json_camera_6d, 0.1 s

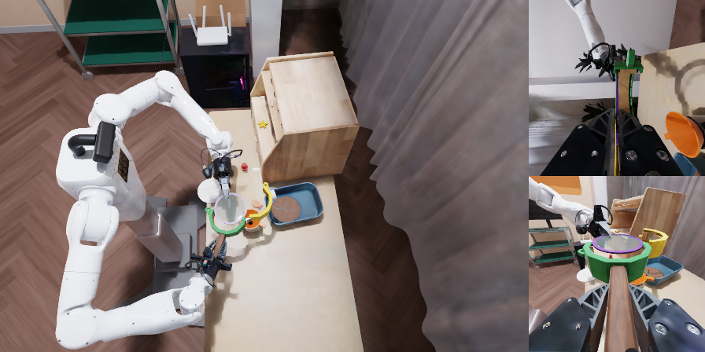R -163 251 1254, 23 -64 74, 97 23 -10, 24. L -140 81 1305, 19 90 -40, 0 40 92, 3. Camera 1431, 1 -46 -89
{"right": {"position": [-0.163, 0.251, 1.254], "rotation": [0.102, -0.738, -0.667, 0.968, 0.227, -0.104], "gripper": 0.024}, "left": {"position": [-0.140, 0.081, 1.305], "rotation": [-0.983, 0.171, -0.072, 0.003, 0.403, 0.915], "gripper": 0.003}}

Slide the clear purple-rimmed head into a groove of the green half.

{"right": {"position": [-0.163, 0.251, 1.255], "rotation": [0.102, -0.738, -0.667, 0.968, 0.228, -0.103], "gripper": 0.000}, "left": {"position": [-0.143, 0.089, 1.299], "rotation": [-0.983, 0.168, -0.071, 0.003, 0.406, 0.914], "gripper": 0.000}}
